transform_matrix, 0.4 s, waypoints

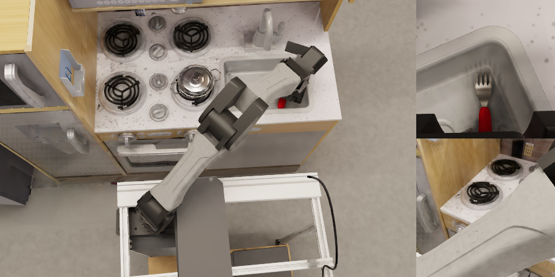R 348 -380 -51, 38 -14 -92, -38 -93 -2, 39. Camera -141 -126 1128, 30 -2 -95, -6 -100 0
matrix: 0.847 -0.375 0.377 0.348 -0.350 -0.927 -0.137 -0.380 0.400 -0.016 -0.916 -0.051; gripper: 0.039

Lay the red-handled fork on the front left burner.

matrix: 0.846 -0.379 0.375 0.351 -0.346 -0.925 -0.155 -0.382 0.405 0.002 -0.914 -0.052; gripper: 0.040
